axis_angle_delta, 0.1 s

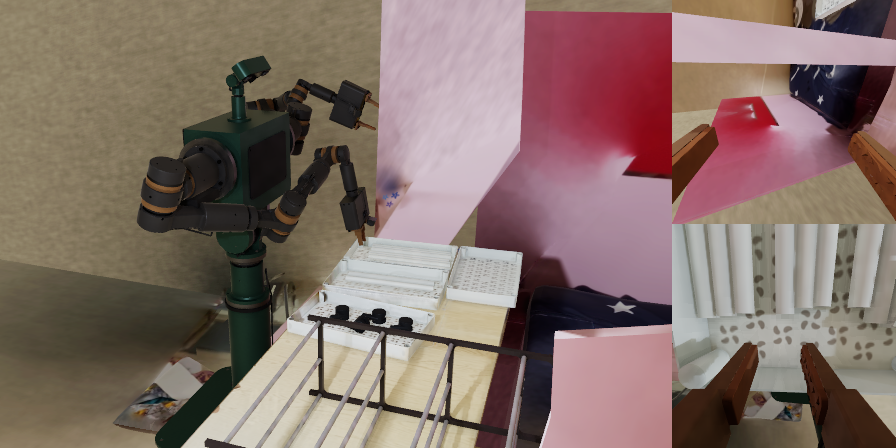R 311 180 53, 20 6 -98, 6 -100 -5, 24. L 254 497 373, 94 1 -35, -35 2 -94, 72. Camera 897 -1678 814, -32 88 -34, 94 34 0

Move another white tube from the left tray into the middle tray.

right position: 0.2 -0.1 -1.3; rotation: -0.49 0.24 -0.84 0.3; gripper: 2.4
left rotation: 0.90 0.39 -0.20 0.1; gripper: 7.1
